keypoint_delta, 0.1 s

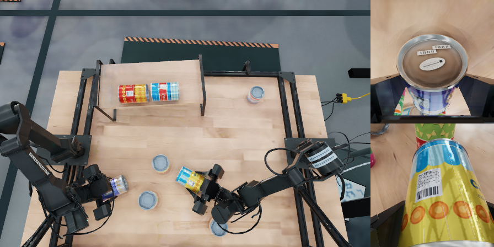R 42 867 61, -77 47 43, 48 -1 88, 67. L -272 867 35, 46 87 20, -40 0 92, 67. Camera 899, 1 95 33, 100 -1 0

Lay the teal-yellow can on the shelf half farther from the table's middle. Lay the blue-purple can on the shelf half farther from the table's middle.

R499498500513499523487500477 L500500500510500476490500524
